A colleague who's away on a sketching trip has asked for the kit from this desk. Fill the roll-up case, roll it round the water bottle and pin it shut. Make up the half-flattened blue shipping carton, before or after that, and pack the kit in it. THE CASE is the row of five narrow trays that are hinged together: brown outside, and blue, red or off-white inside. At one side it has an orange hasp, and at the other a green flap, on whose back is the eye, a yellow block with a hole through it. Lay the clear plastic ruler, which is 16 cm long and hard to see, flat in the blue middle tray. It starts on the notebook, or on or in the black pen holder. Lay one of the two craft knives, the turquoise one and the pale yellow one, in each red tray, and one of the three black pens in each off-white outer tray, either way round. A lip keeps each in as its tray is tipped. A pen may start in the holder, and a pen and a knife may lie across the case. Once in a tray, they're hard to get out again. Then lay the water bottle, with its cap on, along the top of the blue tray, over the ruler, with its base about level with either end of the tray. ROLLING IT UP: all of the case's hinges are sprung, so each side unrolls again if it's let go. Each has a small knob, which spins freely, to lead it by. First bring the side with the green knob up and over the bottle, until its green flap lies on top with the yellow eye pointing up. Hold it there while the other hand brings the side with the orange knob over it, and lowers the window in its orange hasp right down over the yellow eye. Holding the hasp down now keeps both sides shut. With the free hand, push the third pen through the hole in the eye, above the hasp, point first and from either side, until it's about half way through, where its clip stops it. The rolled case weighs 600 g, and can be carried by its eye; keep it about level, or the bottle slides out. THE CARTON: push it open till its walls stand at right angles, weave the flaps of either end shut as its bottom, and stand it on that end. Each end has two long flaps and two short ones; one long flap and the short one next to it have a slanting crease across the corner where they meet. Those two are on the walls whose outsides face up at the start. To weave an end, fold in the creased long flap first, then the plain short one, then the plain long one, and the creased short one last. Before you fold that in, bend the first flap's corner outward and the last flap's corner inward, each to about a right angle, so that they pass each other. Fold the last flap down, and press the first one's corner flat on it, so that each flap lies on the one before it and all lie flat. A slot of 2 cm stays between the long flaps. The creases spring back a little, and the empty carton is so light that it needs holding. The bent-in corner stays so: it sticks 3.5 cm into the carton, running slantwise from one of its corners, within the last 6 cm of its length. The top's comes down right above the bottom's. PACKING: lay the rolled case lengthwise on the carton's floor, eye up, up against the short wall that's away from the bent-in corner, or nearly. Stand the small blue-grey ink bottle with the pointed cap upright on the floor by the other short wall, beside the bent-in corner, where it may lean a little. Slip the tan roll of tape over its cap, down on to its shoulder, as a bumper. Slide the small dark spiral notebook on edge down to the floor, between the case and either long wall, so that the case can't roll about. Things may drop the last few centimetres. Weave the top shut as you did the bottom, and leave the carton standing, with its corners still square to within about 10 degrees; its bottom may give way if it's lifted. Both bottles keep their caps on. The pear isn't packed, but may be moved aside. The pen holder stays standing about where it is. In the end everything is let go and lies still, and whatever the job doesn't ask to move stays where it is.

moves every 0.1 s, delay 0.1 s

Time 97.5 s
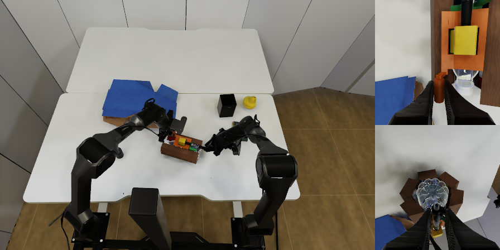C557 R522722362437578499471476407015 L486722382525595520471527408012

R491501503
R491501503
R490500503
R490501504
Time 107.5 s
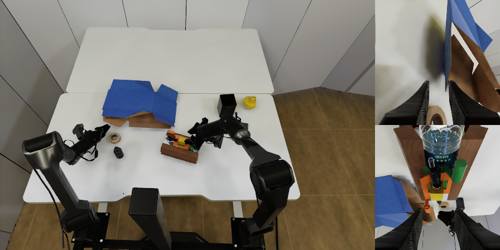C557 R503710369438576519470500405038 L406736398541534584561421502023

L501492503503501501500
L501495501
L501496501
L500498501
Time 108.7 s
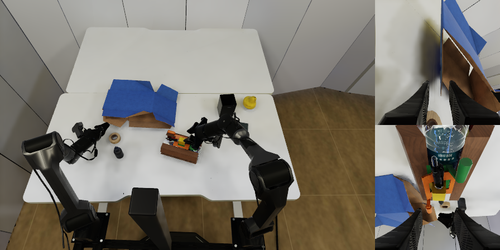C557 R501712370438576521470502405038 L406734399541532585562421499023

R488532502
R491527501
R494520499
R496516498
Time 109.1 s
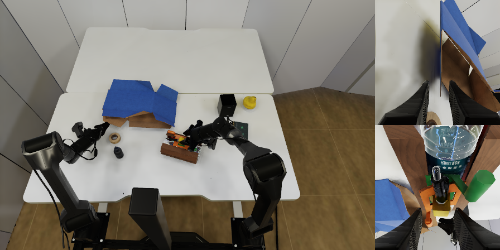C557 R498719372438576521470503405038 L406733399541531585562421499023

R498512497
R499510497
R499510497
R499510497
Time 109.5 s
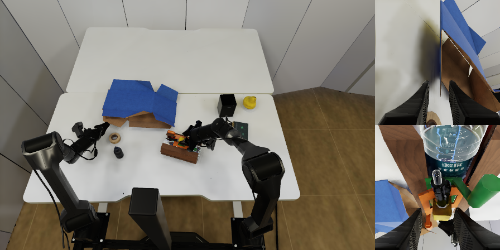C557 R497720372438576522470503405038 L406733399542531585562421499023

R499509496497500500462
R500509496497500500462
R500509497497500500478
R500509497497500500479
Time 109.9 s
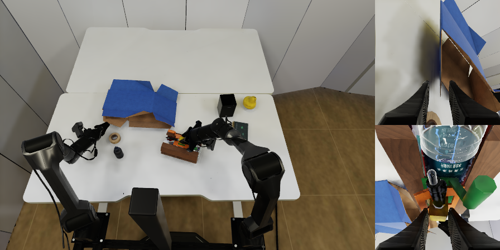C557 R497721372438576521470503405023 L406733399542531585562421499023

R499508496497500500479
R499508497498500500479
R498490499499501502490
R497472501500502503490
R502463500500505505490
R508456502503507506490
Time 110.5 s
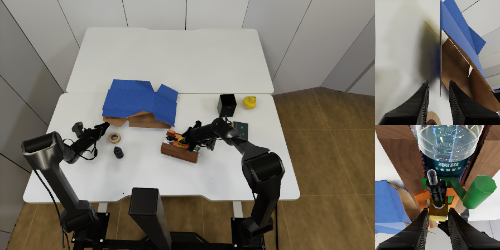C557 R497720372439576521469501405023 L406733399542531585562421499023

R519462499504509506490
R529473496503512505490
R537486493501513504490
R539492492501514504490
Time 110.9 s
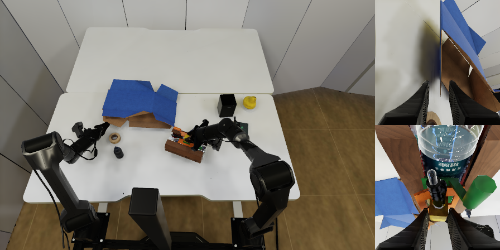C557 R504713369440575527462502408023 L406733399542531585562421499023

R536491496502514504490
R536490497504514504490
R537489497504514503490
R535490497504513503490
